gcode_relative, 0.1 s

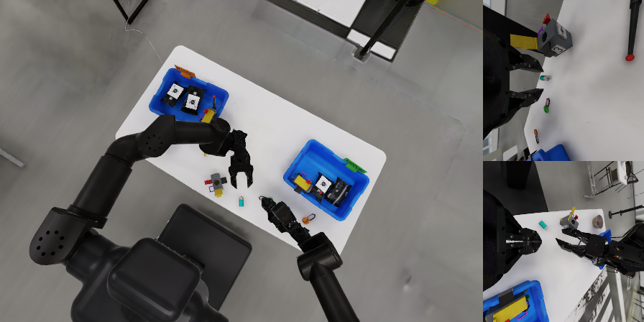R 351 -155 122, 20 65 -73, 95 -31 0, 0. L 362 -36 76, -47 -35 -81, 58 -82 1, 45. Camera 292 -82 1152, 15 9 -98, 52 -85 0

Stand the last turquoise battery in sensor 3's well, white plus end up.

T2 G91 G1 X-4.3 Y-4.5 Z-1.8 A-0.2 B-0.2 C-0.6 S43.9
